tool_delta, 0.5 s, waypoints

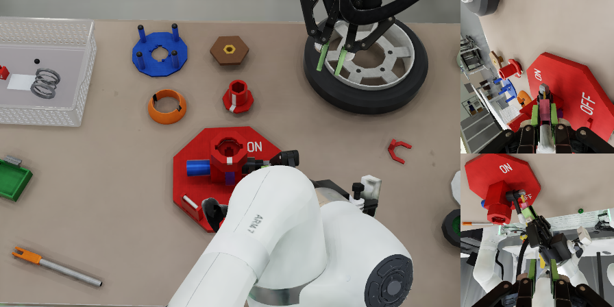R 137 610 470, -25 70 -67, 94 0 -35, 17. L 58 776 375, -30 66 69, 2 73 -69, 13. Camera 861, -1 88 47, 100 1 0

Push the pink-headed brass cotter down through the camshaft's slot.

R500500500500500500501 L502500505500500500487
